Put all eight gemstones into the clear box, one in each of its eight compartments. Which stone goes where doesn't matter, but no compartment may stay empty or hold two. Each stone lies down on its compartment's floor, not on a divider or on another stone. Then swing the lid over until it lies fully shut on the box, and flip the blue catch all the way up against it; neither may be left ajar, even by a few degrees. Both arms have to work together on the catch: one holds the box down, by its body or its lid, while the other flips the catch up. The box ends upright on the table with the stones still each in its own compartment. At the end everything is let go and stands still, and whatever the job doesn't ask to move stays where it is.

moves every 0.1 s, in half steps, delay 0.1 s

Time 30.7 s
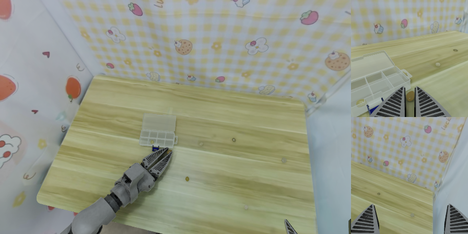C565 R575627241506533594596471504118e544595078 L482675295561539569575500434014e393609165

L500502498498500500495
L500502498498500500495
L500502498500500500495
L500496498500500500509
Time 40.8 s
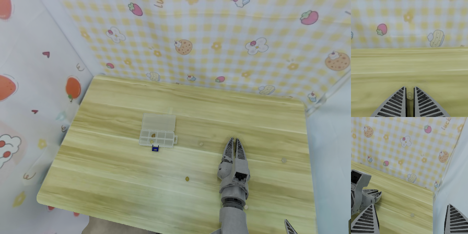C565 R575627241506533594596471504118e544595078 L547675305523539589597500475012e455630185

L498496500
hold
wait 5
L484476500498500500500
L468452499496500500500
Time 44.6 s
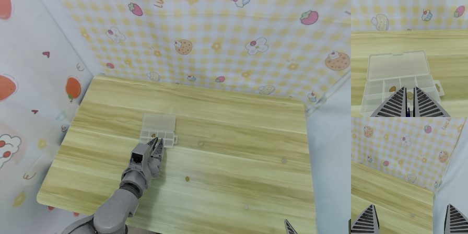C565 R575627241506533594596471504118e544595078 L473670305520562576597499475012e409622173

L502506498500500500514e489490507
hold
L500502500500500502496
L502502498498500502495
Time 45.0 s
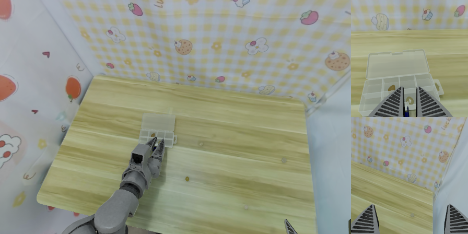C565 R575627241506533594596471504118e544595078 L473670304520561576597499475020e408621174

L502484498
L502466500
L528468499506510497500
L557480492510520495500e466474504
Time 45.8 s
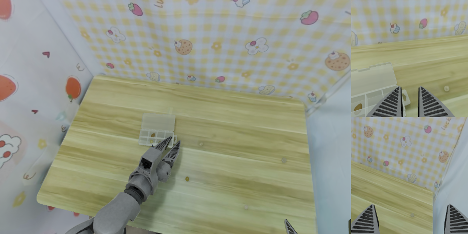C565 R575627241506533594596471504118e544595078 L491665301543552574587497452029e401615175

L573514490517538492500
L570518493517536492500
L546512499512522495500
L528506503506510497500
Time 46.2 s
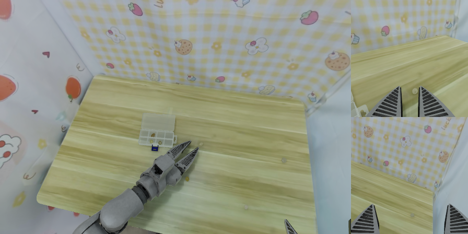C565 R575627241506533594596471504118e544595078 L507668298564542565571499430029e399612178

L517500504
L506498503
L500496502
hold
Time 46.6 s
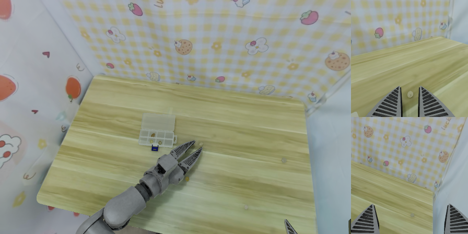C565 R575627241506533594596471504118e544595078 L510669298566540563569500428029e400612180

hold
L513514513500500500495
L527532525500500500495
L523524524502500498495
L512510517
L505508508
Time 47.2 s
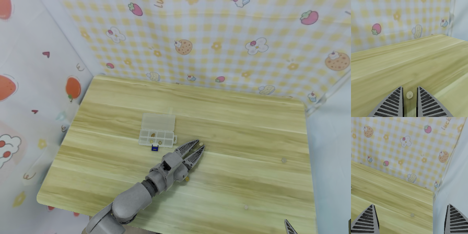C565 R575627241506533594596471504118e544595078 L513674301567540563569500428023e404615183

L502506504
L502504502
L502504500
L502504500
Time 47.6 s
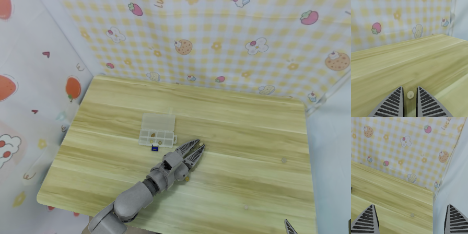C565 R575627241506533594596471504118e544595078 L514675302567539563569500428022e405615184

L500506500
L500506498
L500504498
L500504498
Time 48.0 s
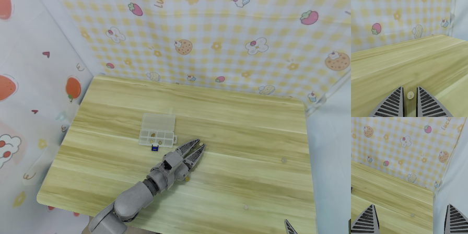C565 R575627241506533594596471504118e544595078 L514675302567539564569500428022e405615184

L500504498
L500504498
L500504498
L500504498
L500504498
L500504498498500502495
L500504498498500502495
L500504500498500500495
L498504500500500500495
L498504500500500500495
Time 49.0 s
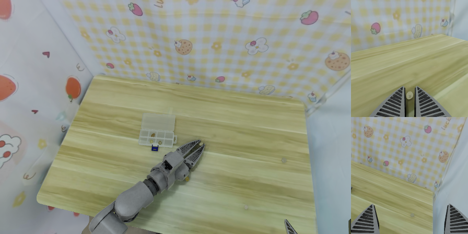C565 R575627241506533594596471504118e544595078 L514675302567539563569500427014e405615184

L498504498500500500495
L500504498500500500495
L500502498500500500495
L500502498498500500495
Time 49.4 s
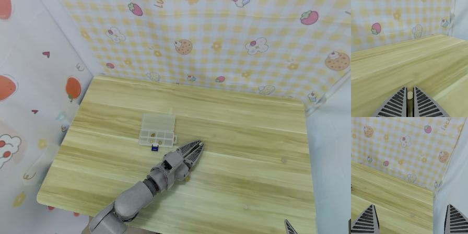C565 R575627241506533594596471504118e544595078 L514675302567539563569500428009e405615184

L500504498498500500495
L500496498500500500509
L500488498
L498490500
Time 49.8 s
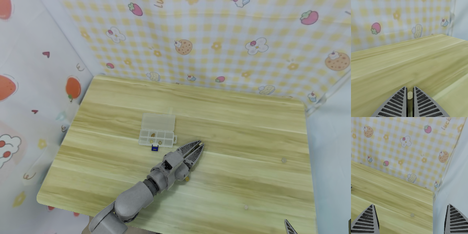C565 R575627241506533594596471504118e544595078 L514675302567539563569500427009e405615184

L498490504
L498494504
L498492504
L498492504
L498492504
L500494502
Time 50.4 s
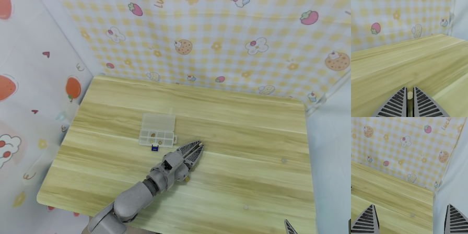C565 R575627241506533594596471504118e544595078 L514675301567540563569500427010e405615184

L500496502
hold
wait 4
L484476504498494502500
L469454507496488502500
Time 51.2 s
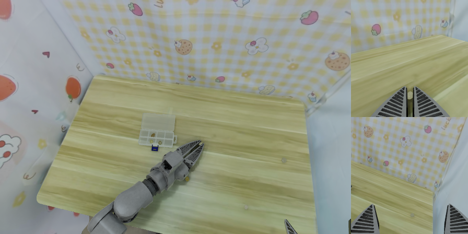C565 R575627241506533594596471504118e544595078 L513673302566539564570500428010e404615183

L433458509492480505500
L401472512491472507500
L387492512489468507500
L384506510487468507500
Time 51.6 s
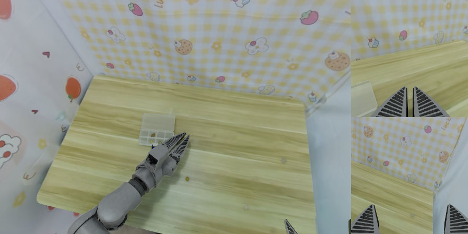C565 R575627241506533594596471504118e544595078 L497663307553543573581499442010e399612179

L383512512487468507500
L385510514488466505500
L391510514490468505500
L399508515490470505500
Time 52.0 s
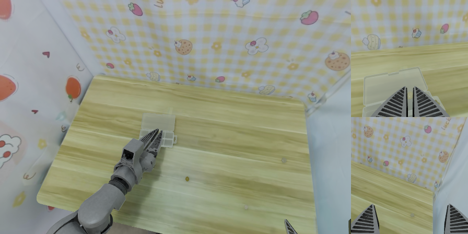C565 R575627241506533594596471504118e544595078 L471663311532551580593499464010e398612174

L427506510492482503500
L456504507496494500500
L478506502
L494506499
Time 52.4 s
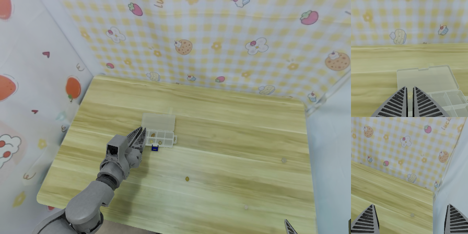C565 R575627241506533594596471504118e544595078 L457664314521554581597499475010e398613172

hold
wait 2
L500520498
L498538496
L498538496
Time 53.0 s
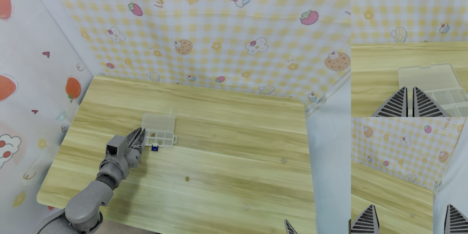C565 R575627241506533594596471504118e544595078 L457666313522555581597499475010e397612172

L498526498
L500512498
L502506498
L502504500500500502514
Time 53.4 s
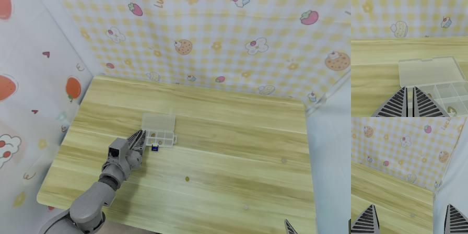C565 R575627241506533594596471504118e544595078 L456670313522555581597499475010e398613171

hold
L500500500500500500496
L500500500500500500495
L500484500
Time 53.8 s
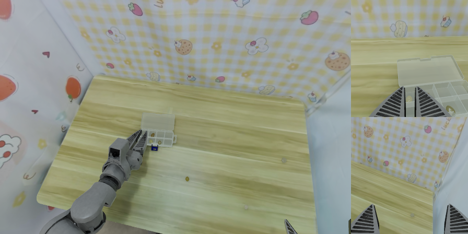C565 R575627241506533594596471504118e544595078 L456671313521555581597499475014e398613171

L500466500
L541468492
L581480481502504500500
L616490472504512498518
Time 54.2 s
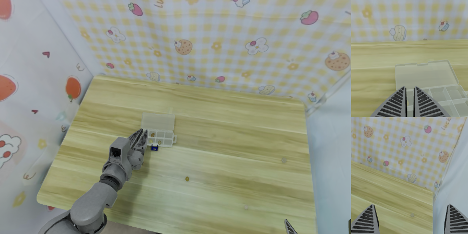C565 R575627241506533594596471504118e544595078 L461666312521555581597500475012e399614172

L622490473504516498518
L628490472506518495510
L626488475506516495500
L628490474506516495500
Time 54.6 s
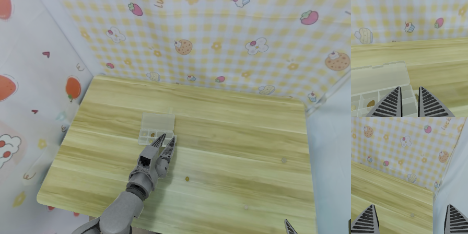C565 R575627241506533594596471504118e544595078 L486667305531553579593499464030e405618175

L626488477508516497500
L626488477508516495500
L624490477506516495500
L626490477506516495500
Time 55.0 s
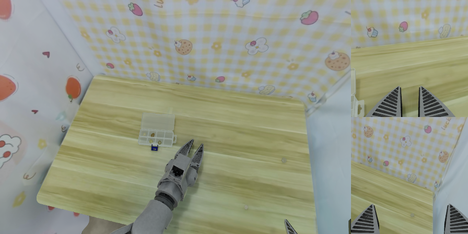C565 R575627241506533594596471504118e544595078 L513666299542549576588499453030e413622180

L626488477506516495500
L628488476506516495500
L628488476506516495500
L628490476506516495500
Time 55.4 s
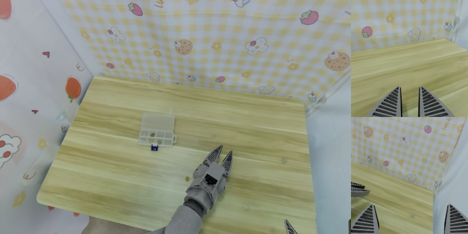C565 R575627241506533594596471504118e544595078 L542667291553546572581499441030e425625187

L628490476506516495500
L628490476506516495500
L628492476506516495500
L624500477506516495500
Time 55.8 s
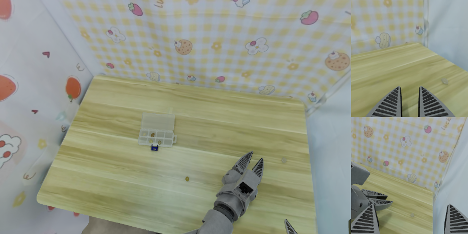C565 R575627241506533594596471504118e544595078 L568667285562542566573499432030e438626193

L618506477506514495500
L585506487504508498500
L555502492
L528498497
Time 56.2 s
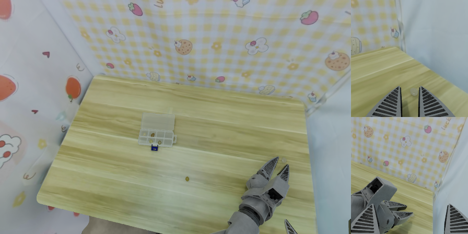C565 R575627241506533594596471504118e544595078 L584669282566540563569500427030e448625196

L510496499
L502496502
hold
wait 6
L509516513500500500495
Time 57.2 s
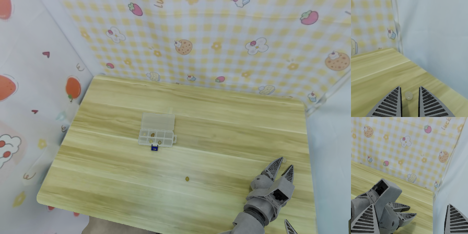C565 R575627241506533594596471504118e544595078 L587669281567540563569500427030e451625197

L521532524500500500495
L518528518
L511516509
L506510503
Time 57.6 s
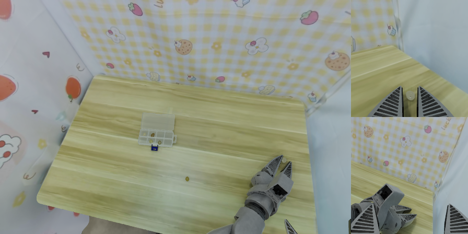C565 R575627241506533594596471504118e544595078 L589674285566540563569500428025e455624199

L504508500
L502504498
L502506498
L502506498
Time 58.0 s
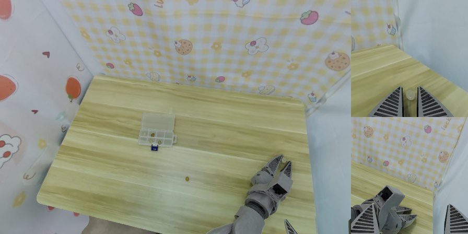C565 R575627241506533594596471504118e544595078 L590675285567539563569500428025e456624199

L500508498
L500508498
L500508496
L500508496
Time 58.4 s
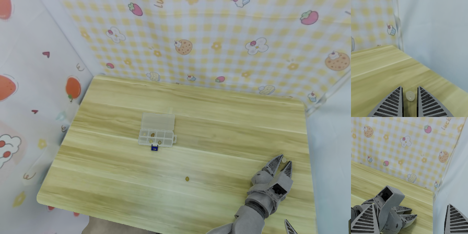C565 R575627241506533594596471504118e544595078 L590675286567539563569500428025e456624199

L500506496
L498506496
L498506496
L500506496
L500506496
L500506498498500500495
L500506498498500500495
L498506498500500500495
L498506498500500500495
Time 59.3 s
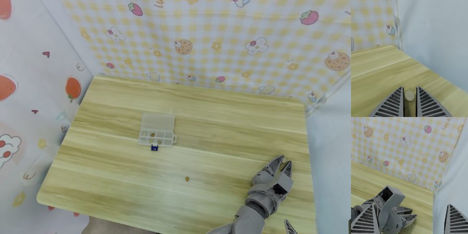C565 R575627241506533594596471504118e544595078 L590675285567539563569500427020e456624199

L498506498498500500495
L498504498498500500495
L498504498500500500495
L500504498500500500495
